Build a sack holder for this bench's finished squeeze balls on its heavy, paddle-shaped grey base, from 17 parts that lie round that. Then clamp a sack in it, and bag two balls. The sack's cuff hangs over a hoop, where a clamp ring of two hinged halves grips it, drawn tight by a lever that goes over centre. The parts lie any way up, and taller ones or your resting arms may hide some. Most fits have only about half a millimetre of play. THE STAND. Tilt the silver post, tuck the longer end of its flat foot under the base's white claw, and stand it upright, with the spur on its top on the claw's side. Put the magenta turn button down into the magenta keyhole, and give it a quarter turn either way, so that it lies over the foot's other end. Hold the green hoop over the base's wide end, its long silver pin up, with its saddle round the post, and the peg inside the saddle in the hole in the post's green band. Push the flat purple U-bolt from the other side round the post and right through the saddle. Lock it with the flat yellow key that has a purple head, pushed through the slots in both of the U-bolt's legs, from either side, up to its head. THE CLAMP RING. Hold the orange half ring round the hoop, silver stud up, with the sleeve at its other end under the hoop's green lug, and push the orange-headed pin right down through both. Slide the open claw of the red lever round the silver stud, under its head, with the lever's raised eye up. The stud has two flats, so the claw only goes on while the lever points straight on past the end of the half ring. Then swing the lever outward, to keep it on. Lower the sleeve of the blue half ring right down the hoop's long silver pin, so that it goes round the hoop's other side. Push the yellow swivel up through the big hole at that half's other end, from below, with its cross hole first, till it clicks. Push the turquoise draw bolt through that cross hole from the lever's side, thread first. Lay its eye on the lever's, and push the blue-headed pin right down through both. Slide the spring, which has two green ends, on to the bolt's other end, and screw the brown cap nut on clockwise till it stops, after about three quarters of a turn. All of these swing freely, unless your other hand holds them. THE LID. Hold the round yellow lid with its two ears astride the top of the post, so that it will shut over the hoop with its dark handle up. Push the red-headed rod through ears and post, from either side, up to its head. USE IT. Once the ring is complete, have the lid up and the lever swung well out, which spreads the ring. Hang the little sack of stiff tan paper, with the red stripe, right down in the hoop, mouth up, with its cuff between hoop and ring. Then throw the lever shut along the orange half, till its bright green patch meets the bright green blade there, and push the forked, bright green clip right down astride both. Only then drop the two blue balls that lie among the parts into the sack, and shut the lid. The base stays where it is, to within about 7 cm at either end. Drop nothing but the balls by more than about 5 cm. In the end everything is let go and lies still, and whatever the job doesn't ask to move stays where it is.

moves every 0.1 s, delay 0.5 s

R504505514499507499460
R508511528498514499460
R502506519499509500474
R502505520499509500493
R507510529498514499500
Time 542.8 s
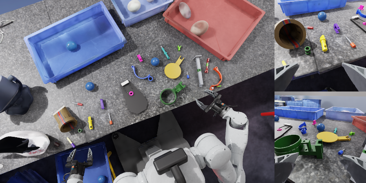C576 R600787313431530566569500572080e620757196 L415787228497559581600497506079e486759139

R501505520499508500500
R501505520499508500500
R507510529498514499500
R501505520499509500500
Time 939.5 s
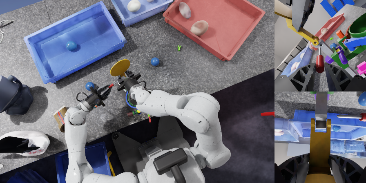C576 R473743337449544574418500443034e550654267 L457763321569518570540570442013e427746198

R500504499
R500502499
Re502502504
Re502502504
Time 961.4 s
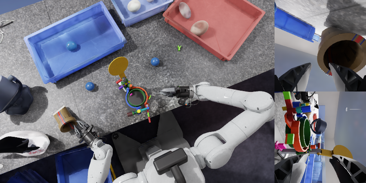C576 R530760312400503500497400504044e633696279 L398793268426508567442542430031e440749156

L495500504
L496500504
L497500503
L497500503
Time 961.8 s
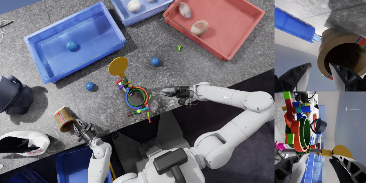C576 R530760312400503500497400504044e633696279 L396794270426508567442542430031e441752157

L497501503e505505499
L497501503e505505499
L496500502
L496500503
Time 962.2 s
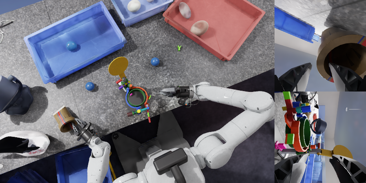C576 R530760312400503500497400504044e633696279 L394794272426508566442542430031e442753157

L497500503
L497500503
L497500503
L497500503
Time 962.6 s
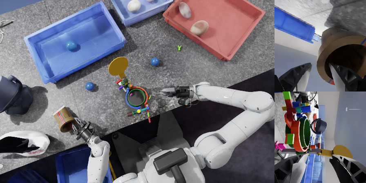C576 R530760312400503500497400504044e633696279 L393794273426508567442542430031e442754158

L498501503
L499501502500501500468
L500500501500501500468
L500500500499500500482
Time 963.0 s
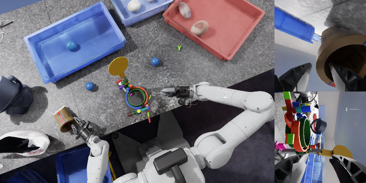C576 R530760312400503500497400504044e633696279 L392794274426508566442542430031e442755159

L500500500500500500487
L500500500500500500487
L500500500500500500487
hold
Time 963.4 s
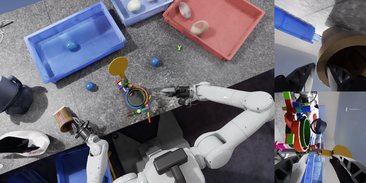C576 R530760312400503500497400504044e633696279 L391794274426508567442542431014e442755159

hold
hold
hold
L500494500
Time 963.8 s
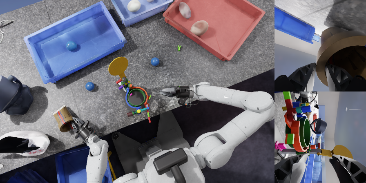C576 R530760312400503500497400504044e633696279 L391794274426508567442542430014e442754159

L500488500
L500484500
L500484500
L500484500
L500485501
L500491501
L500497500
hold
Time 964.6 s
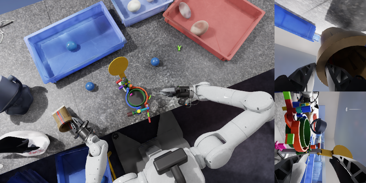C576 R530760312400503500497400504044e633696279 L391790274426508567442542430014e441752158

hold
L498494501e499498500
L494481504501502503490e496493498
L490463508502505507490e491486497
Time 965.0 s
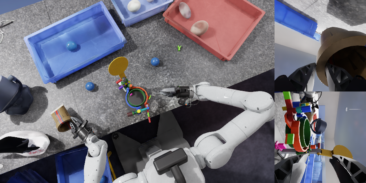C576 R530760312400503500497400504044e633696279 L391786274426508567442542431014e439750157

L488445512503507511490e487478496
L492428518504510514490e485473497
L501415525504513516490e483467499
L515406531504516517490e481463502
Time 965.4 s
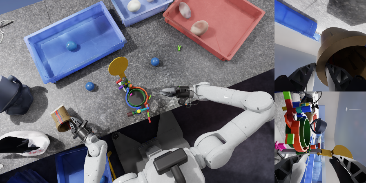C576 R530760312400503500497400504044e633696279 L391784275427508567441542431014e438748157

L534401537504520519490e481459505
L555401540504523520490e482458510
L576406540503526520490e483458514
L595416536502529520490e485458518
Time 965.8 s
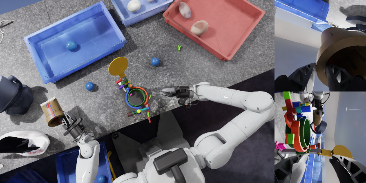C576 R530760312400503500497400504044e633696279 L387760281435494576427533441014e433739156

L609429529502530520490e487460522
L617444520501530518490e489464525
L618458509500529516490e492469526
L611469498500527515490e494474525
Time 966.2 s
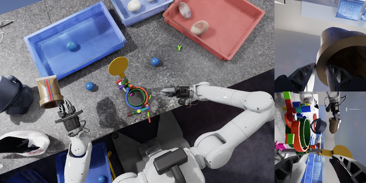C576 R530760312400503500497400504044e633696279 L409717299471475592404510473014e425721160

L599479490500525513490e496479523
L582488486500521510490e497484520
L560493486500515507490e499489516
L535497491500509504490e499493509
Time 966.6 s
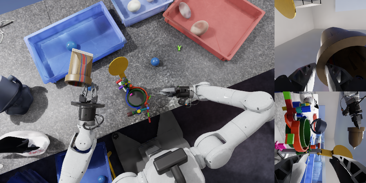C576 R530760312400503500497400504044e633696279 L456693308519473594403484515014e420706170

L513498496500503501490e500497503
hold
hold
hold
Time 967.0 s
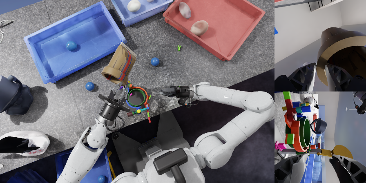C576 R530760312400503500497400504044e633696279 L490687303550478584415470544014e419699178

hold
L502502502499501501490e500498501
L509509505495502504490e501492507
L518519509491505509490e502483514
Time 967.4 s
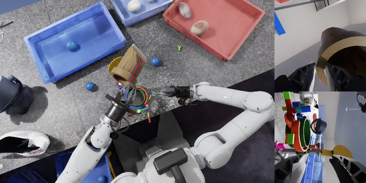C576 R530760312400503500497400504044e633696279 L494687302553479582417469546014e419697180

L525527510488507513490e504474521
L527535511484508516490e508466525
L527542508481508519490e513459528
L523546506478507521490e520454529
L518547501476507523490e527451529
L510544497476505524490e535450526
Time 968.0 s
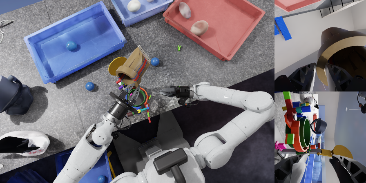C576 R530760312400503500497400504044e633696279 L501695305560496580424467555014e420690185

L501539493476501523490e541451522
L494533489476499522490e547454518
L490524487478497521490e550459513
L487516488480494520490e552465510
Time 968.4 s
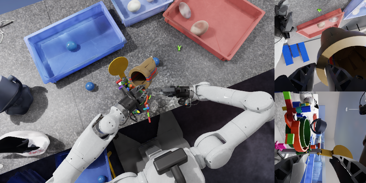C576 R530760312400503500497400504044e633696279 L511715306564540566442469575014e428673196

L488509487483493517490e550471506
L489503489486492514490e546478503
L491500491489492511490e539484502
L494498494493494508490e529490501
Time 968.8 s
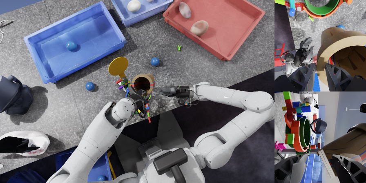C576 R530760312400503500497400504044e633696279 L510730300545578544450482584014e446655205

L496498497496496505490e517494500
L498498500e507498500
hold
hold
